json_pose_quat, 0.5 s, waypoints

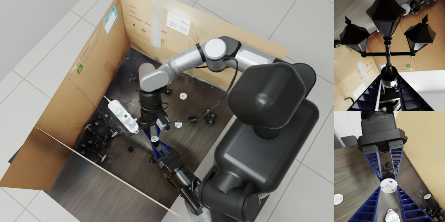R 318 150 177, -47 47 -74, 40 87 30, 36. L 296 168 154, 96 -25 -14, 28 89 37, 33. Camera 130 318 1344, 17 -24 -96, -81 -59 0
{"right": {"position": [0.318, 0.150, 0.177], "rotation": [0.290, -0.151, -0.921, -0.210], "gripper": 0.036}, "left": {"position": [0.296, 0.168, 0.154], "rotation": [0.655, 0.234, 0.717, 0.042], "gripper": 0.033}}

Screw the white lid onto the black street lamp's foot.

{"right": {"position": [0.315, 0.153, 0.175], "rotation": [0.346, -0.504, -0.785, -0.099], "gripper": 0.024}, "left": {"position": [0.297, 0.166, 0.158], "rotation": [0.660, 0.233, 0.713, 0.042], "gripper": 0.000}}
